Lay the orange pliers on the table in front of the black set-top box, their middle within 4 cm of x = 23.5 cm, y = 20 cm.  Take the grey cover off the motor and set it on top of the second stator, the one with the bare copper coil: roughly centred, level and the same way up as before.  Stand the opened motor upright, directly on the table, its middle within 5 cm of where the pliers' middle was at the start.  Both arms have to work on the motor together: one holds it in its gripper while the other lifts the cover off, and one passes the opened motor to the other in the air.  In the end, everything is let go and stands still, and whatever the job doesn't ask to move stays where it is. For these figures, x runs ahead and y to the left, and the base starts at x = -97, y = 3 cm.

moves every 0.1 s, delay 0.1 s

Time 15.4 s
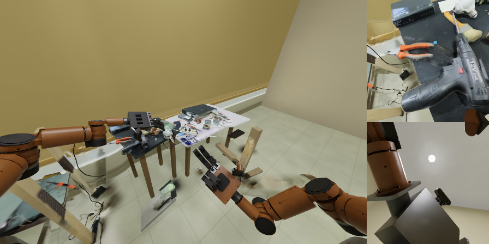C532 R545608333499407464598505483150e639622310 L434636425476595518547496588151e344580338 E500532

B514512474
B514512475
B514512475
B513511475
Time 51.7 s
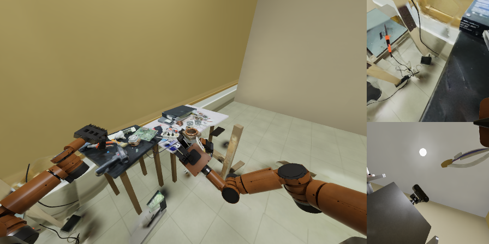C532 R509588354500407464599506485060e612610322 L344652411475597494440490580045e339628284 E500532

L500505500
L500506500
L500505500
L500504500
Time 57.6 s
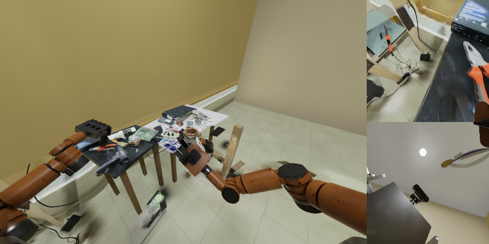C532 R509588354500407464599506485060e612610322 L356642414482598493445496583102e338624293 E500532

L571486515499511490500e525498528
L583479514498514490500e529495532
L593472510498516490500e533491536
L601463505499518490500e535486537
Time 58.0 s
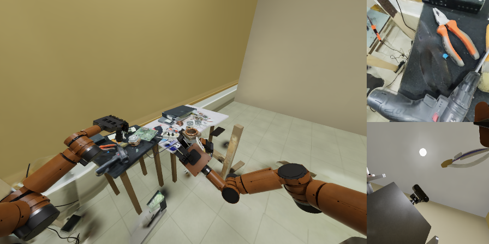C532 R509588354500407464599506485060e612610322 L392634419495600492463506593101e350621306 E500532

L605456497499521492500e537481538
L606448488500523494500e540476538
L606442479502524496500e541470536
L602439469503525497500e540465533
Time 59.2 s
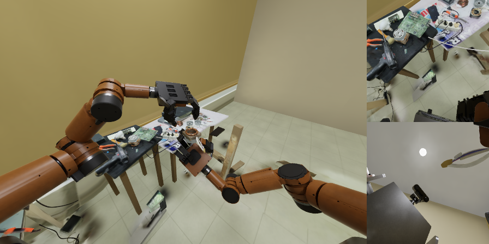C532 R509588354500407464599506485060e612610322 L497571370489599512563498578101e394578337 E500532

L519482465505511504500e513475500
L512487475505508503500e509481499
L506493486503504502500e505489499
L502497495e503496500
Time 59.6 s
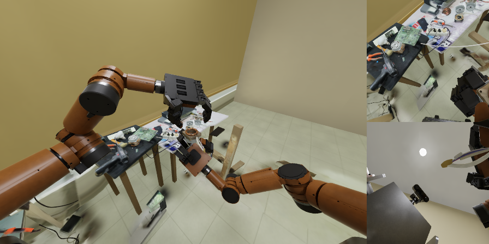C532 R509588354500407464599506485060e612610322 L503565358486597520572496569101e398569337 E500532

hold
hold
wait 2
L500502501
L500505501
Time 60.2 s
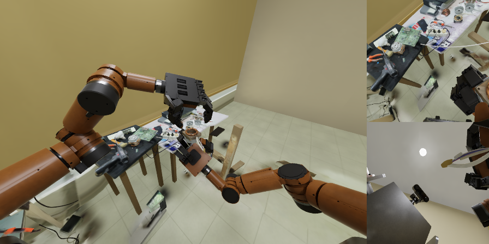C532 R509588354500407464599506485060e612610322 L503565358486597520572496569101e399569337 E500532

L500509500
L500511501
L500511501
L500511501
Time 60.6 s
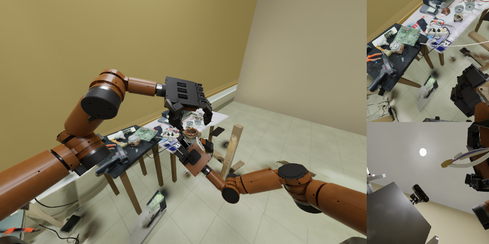C532 R509588354500407464599506485060e612610322 L503569359486597520572496569101e398572337 E500532

L500512501e492505501
L500512501501500500500e492505501
L500507501
L500506500
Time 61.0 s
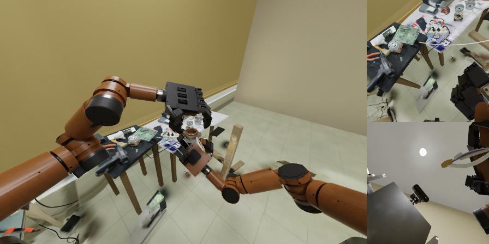C532 R509588354500407464599506485060e612610322 L503573359486597521572496569101e396574337 E500532

L500508500
L500507500
L500507500
L500507500
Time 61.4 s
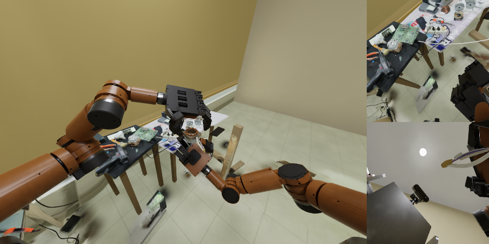C532 R509588354500407464599506485060e612610322 L504577359486597521572496569101e395577337 E500532

L500507500
L500505500
L500504499
L501504499
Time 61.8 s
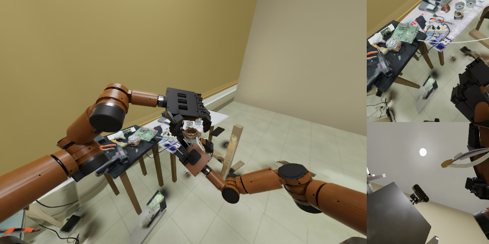C532 R509588354500407464599506485060e612610322 L504579359486597521572496569101e395578336 E500532

L501505500
L500504500e495500501
L500504500e495499502
L500503501
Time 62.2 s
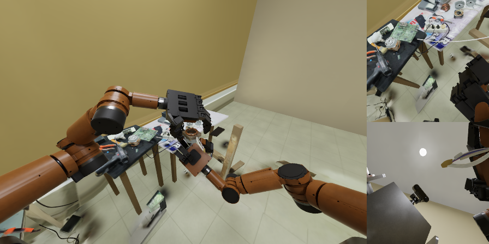C532 R509588354500407464599506485060e612610322 L504581359486597521572496569101e394579336 E500532

L500503500
L500503500
L500502500
L500502500
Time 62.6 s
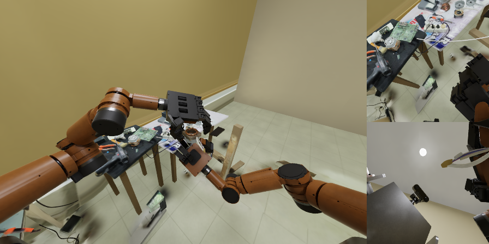C532 R509588354500407464599506485060e612610322 L504582359486597521572496569101e393580336 E500532

L500503500
L500503500
L500502500
L500502500
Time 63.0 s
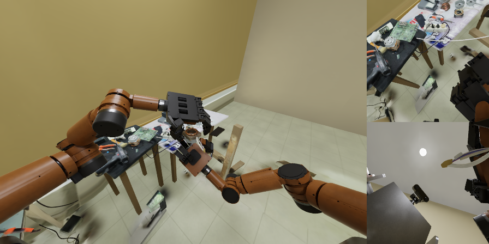C532 R509588354500407464599506485060e612610322 L504583359486597521572496569101e393580336 E500532

L501501500500500500484
L502501501500500500484
L502501501
L502500501500500500493
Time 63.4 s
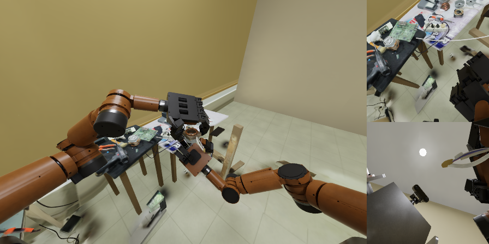C532 R510588354500407464599506485060e612610322 L504583359486597521572496569086e394580336 E500532

L501500501500500500493
L500500500500500500477
L500500500500500500478
hold
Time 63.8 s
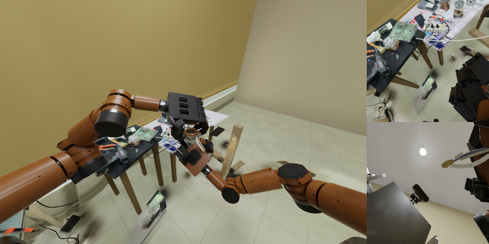C532 R509588354500407464599506485060e612610322 L505583359486597521572496569056e394580336 E500532

hold
hold
hold
hold
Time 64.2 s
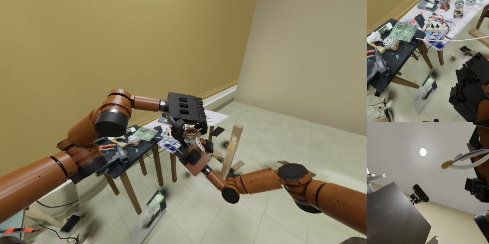C532 R509588354500407464599506485060e612610322 L505583359486597521572496569060e394580336 E500532

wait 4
R501500499500500500506
R501500499500500500506
R501500499500500500514
R502500499500500500512
R502500499
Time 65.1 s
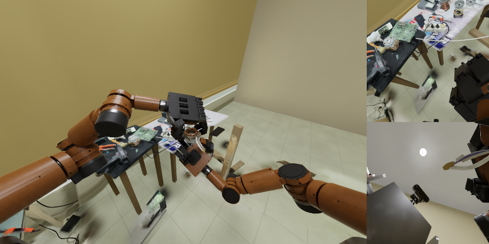C532 R510588354500407464599506485079e612610322 L505583359486597521572496569059e394580336 E500532

R502500499500500500504
R502500499500500500506
R501500500500500500520
R500500500500500500518
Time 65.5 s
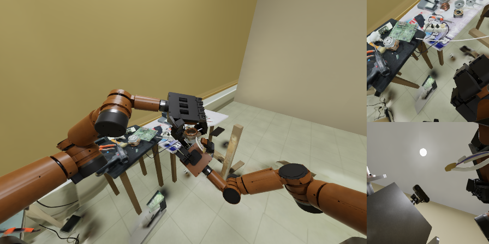C532 R511588354500407464599506485096e613610322 L505583359486597521572496569059e394580336 E500532

R500500499500500500505
hold
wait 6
R508519498500501499500e500505495
R526558489499502499500e500517484
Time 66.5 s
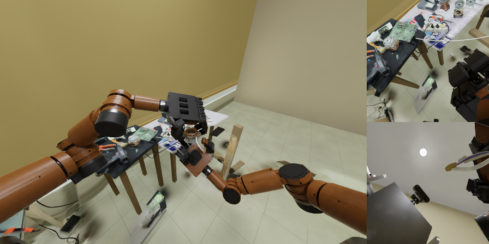C532 R512591353500407464599506485102e613613320 L505583359486597521572496569059e394580336 E500532

R540579475499500500500e499525475
R532558473501498500500e499520479
R511523486e500508491
R501504497
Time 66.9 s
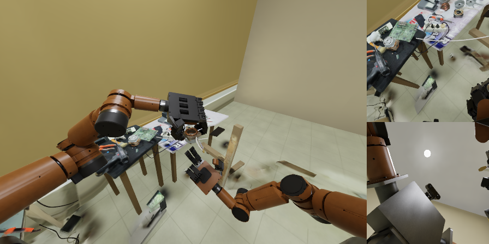C532 R525614345500407464599506485102e613619314 L505583359486597521572496569059e394580336 E500532

hold
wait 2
L498500504500499500500e499501500
L490499515501497500500e496502501
L478498530501495501500e491503502
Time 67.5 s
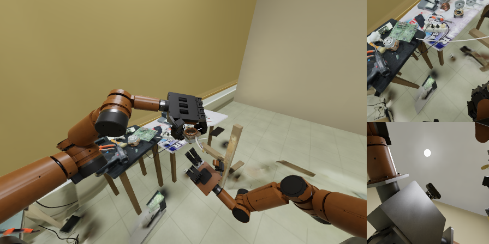C532 R525614345500407464599506485102e613619314 L503583362485597521571495570059e392581336 E500532

L466498543501492502500e488503503
L455498552501490502500e484505503
L441501559501489503500e480507503
L429505561499488503500e476508503
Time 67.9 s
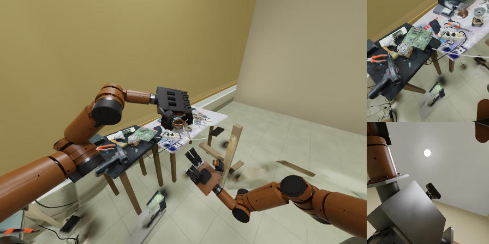C532 R525614345500407464599506485102e613619314 L482583385478595521560496580059e386583337 E500532

L419510560498488504500e474509502
L407516557498488505500e472510501
L400522549496489505500e470511500
L396528539495491505500e469511498
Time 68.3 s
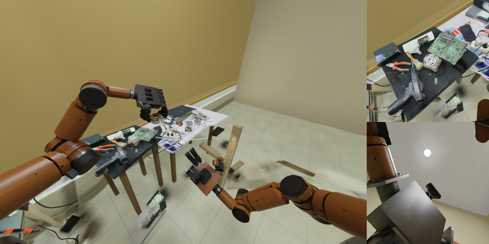C532 R525614345500407464599506485102e613619314 L442590410467593513546503589059e374587338 E500532

L395532528495492504500e468511497
L397536516494494503500e469511495
L401539505493497503500e470510494
L408540495494500501500e471509493
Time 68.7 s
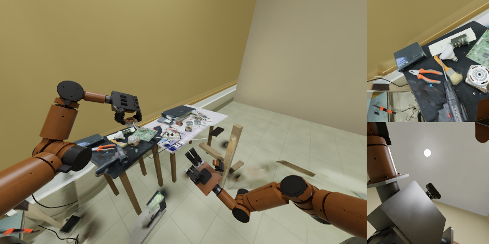C532 R525614345500407464599506485102e613619314 L396606417460591503538514591059e361592336 E500532

L417538487495502499500e471510491
L428536481496503497500e473509491
L439533478498505496500e476509490
L449530475500506495500e477507490
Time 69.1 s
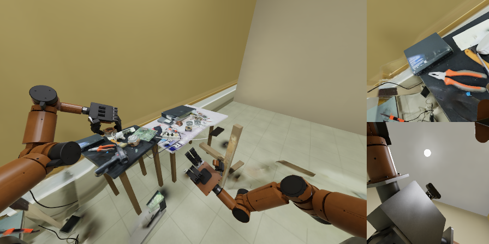C532 R525614345500407464599506485102e612619314 L363623410462592502545517588059e349595332 E500532

L458525474501506494500e479507489
L467521476503507494500e481505490
L474516478504507494500e484504491
L481512481504506494500e486503492
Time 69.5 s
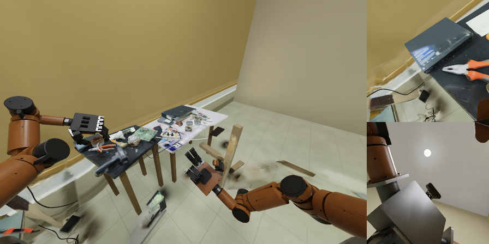C532 R525614345500407464599506485102e612619314 L348632399470595510556509583059e341598328 E500532

L486509485505505495500e489503493
L490505488504504496500e492502495
L494503491503503497500e494501496
L497502496502501498500e497501497
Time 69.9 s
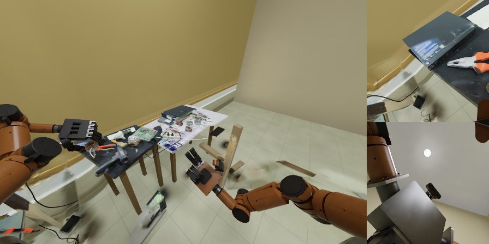C532 R525614345500407464599506485102e612619314 L343635394477596518561500579059e337599326 E500532

L499501499e499500499
hold
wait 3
L500502500
L499504500
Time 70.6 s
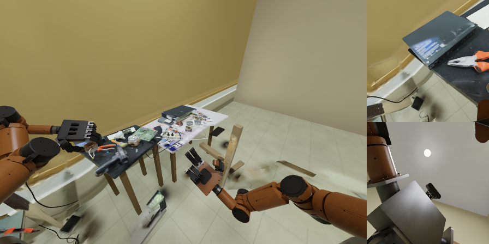C532 R525614345500407464599506485102e613619314 L343636393478596519561499579059e336599325 E500532

L499508499
L500511499
L500511499
L500511500
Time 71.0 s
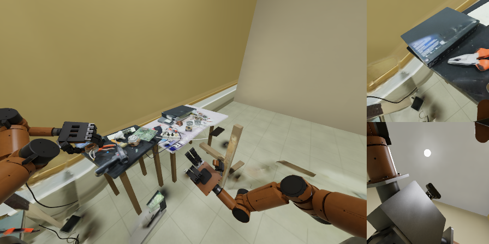C532 R525614345500407464599506485102e613619314 L343640393478596519561499579059e336601324 E500532

L500511500
L499511499e494503494
L499506499e495502495
L499507498
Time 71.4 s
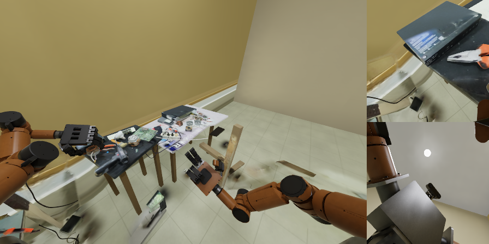C532 R525614345500407464599506485102e612619314 L342644393478596519561499579059e334602322 E500532

L500509500
L500507500
L500506499
L499506499
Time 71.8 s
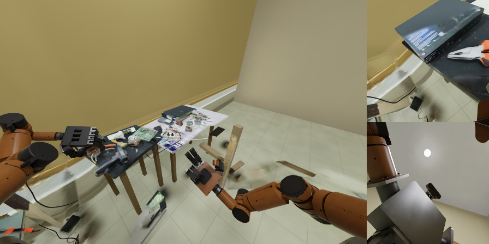C532 R525614345500407464599506485102e612619314 L342647393478596519561499579059e334602321 E500532

L499506500
L500504500
L500504500
L500505500
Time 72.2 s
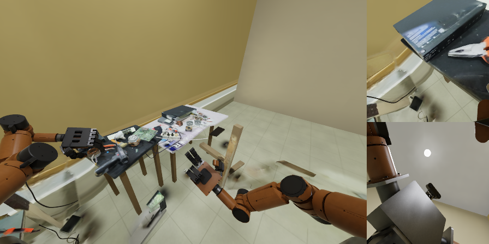C532 R525614345500407464599506485102e612619314 L342649393478596519561499579059e334602321 E500532

L500505500
L500504500
L500503499
L500503500
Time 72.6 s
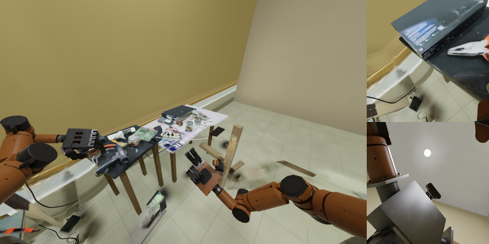C532 R525614345500407464599506485102e612619314 L342651393478596519561499579059e333603321 E500532

L500503500
L500503500
L500503500
L500502500
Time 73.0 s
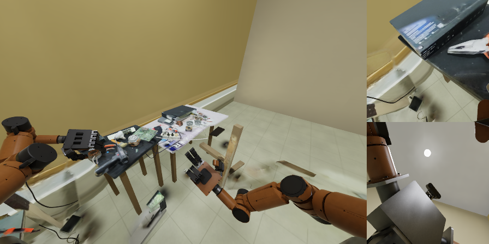C532 R525614345500407464599506485102e613619314 L342652393478596519561499579059e333603320 E500532

L500502500
L500502500
L500503500
L500502500
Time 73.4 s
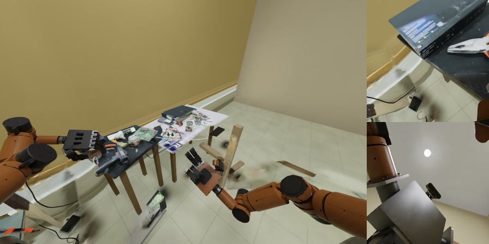C532 R525614345500407464599506485102e613619314 L342654393478596519561499579059e333603320 E500532

L500502500
L500502500
L500502500
L500502500
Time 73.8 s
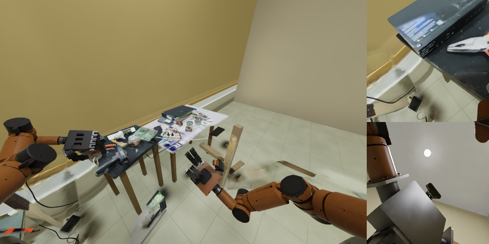C532 R525614345500407464599506485102e613619314 L342654393478596519561499579059e333603320 E500532

L500502500
hold
hold
hold
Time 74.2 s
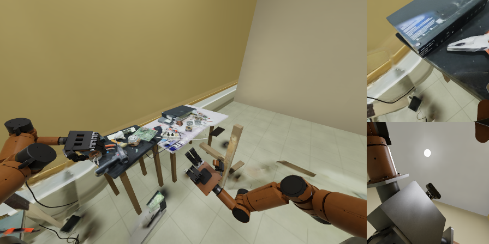C532 R525614345500407464599506485102e613619314 L342655393478596519561499579059e333603320 E500532

hold
L499500499
hold
L499500499500500500511
L498500498500500500511
L498500498500500500505
L498500499
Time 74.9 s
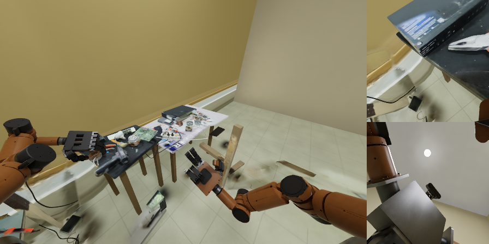C532 R525614345500407464599506485102e613619314 L342655392478596519561499579071e332603320 E500532

L499500499500500500508
L500500500500500500507
hold
hold
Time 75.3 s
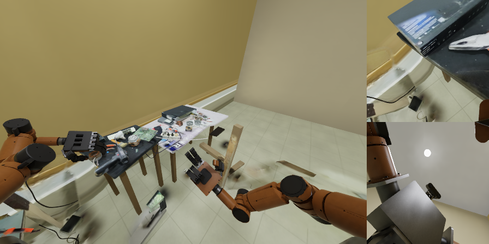C532 R525614345500407464599506485102e613619314 L342655392478596519561499579079e332603320 E500532

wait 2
L500498500
L500495500
L500492500500500500505
L500489500500500500505
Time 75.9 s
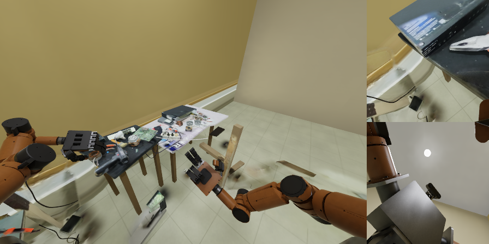C532 R525614345500407464599506485102e613619314 L341653392478596518561499579083e332603320 E500532

L500489500
L500489500
L500488501501500500505
L500489501501500500505
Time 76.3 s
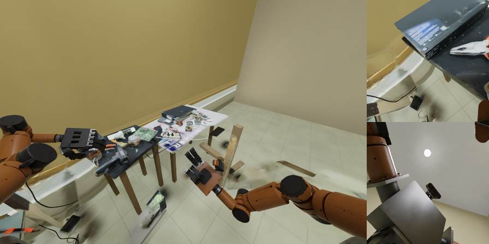C532 R525614345500407464599506485102e613619314 L341648392478596519561499579088e333602321 E500532

L500489500
L500488500
L500488501
L501489501
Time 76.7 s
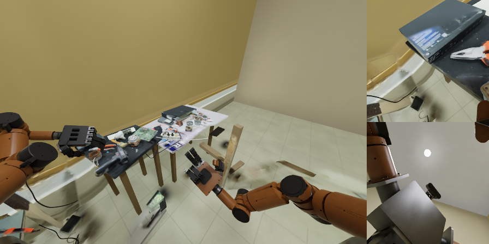C532 R525614345500407464599506485102e613619314 L341643392478596519561499579090e334602322 E500532

L500489500500500500505
L500488500500500500505
L500488501
L500489501
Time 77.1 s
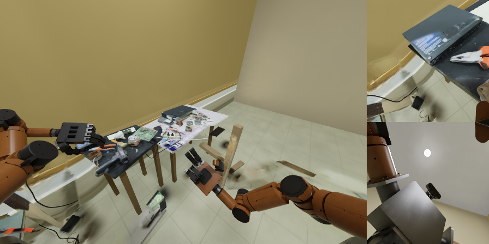C532 R525614345500407464599506485102e613619314 L341638392478596519561499579095e334601323 E500532

L500491500
L500493500
L500497500e495499497
Le495500496
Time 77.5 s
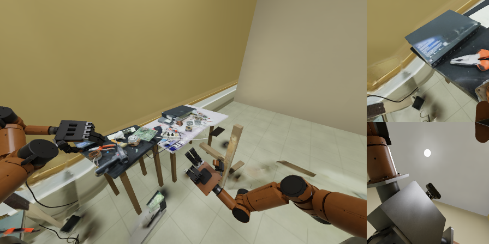C532 R525614345500407464599506485102e613619314 L342635392478596519561498579095e334600323 E500532

hold
hold
hold
hold
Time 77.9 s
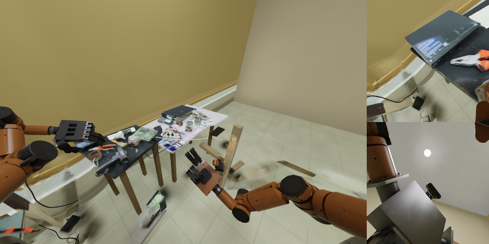C532 R525614345500407464599506485102e613619314 L341635392478596519561499579095e333600322 E500532

hold
hold
hold
hold
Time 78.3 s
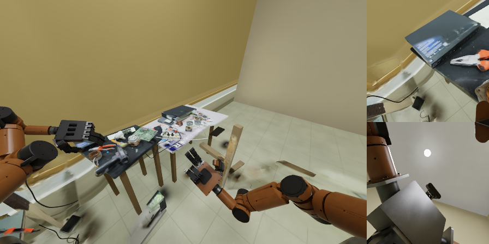C532 R525614345500407464599506485102e613619314 L341635392478596519561499579095e333600322 E500532

hold
hold
hold
hold
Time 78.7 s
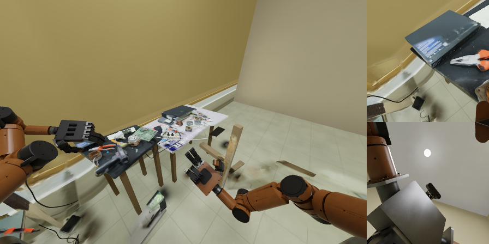C532 R525614345500407464599506485102e613619314 L341635392478596519561499579095e333600322 E500532

hold
hold
hold
hold
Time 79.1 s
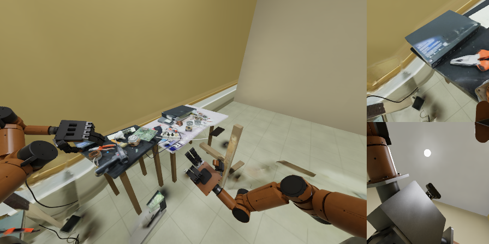C532 R525614345500407464599506485102e613619314 L341635392478596519561499579095e333600322 E500532

done
